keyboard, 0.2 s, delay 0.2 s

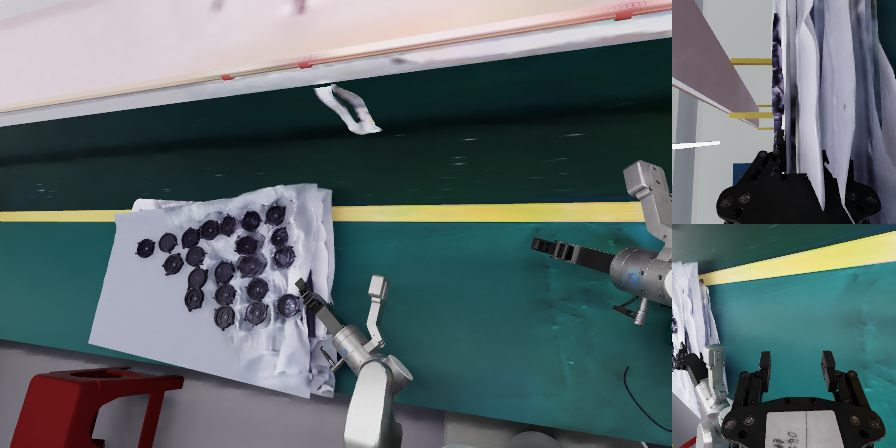R 52 752 215, -53 71 47, 76 64 -12, 46. L -418 842 218, -65 1 76, 2 100 0, 11. Camera 945, -36 87 35, 92 38 0

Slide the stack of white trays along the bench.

R> x1 L> d2 x11
